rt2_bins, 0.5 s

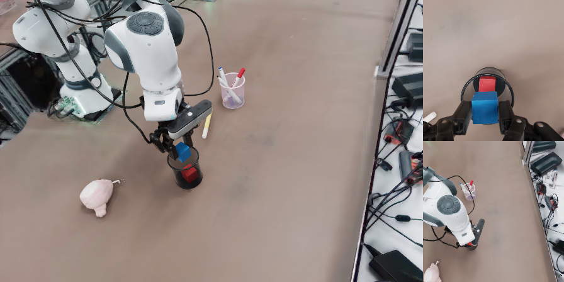R 512 -175 130, -1 0 -100, -33 -94 0, 35. Camera 883 -596 744, -37 57 -74, 90 43 -12

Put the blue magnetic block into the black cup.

0 128 128 118 128 128 128 255
